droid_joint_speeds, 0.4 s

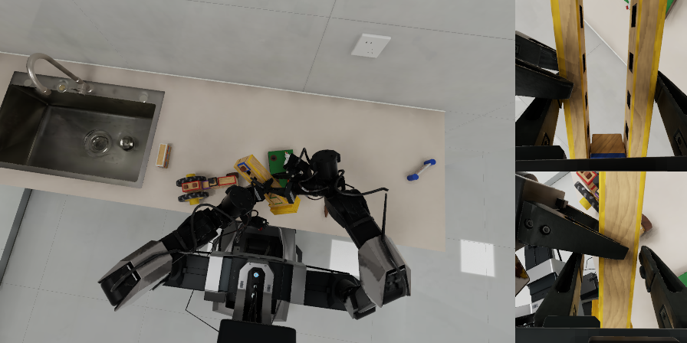R joints 29 119 -94 25 48 -11, 337 -10 265, 3 87 -49, 86 -27 -43, 46. L joints -46 104 -69 1 6 112, 336 26 248, 63 -49 -60, -17 67 -72, 67. Camera 239 20 950, 18 3 -98, 13 -99 -1

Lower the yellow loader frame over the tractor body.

[-0.13, -0.10, -0.06, 0.28, -0.02, -0.11, 0.54, 0.09, 0.00, -0.17, 0.36, -0.09, -0.25, 0.75]
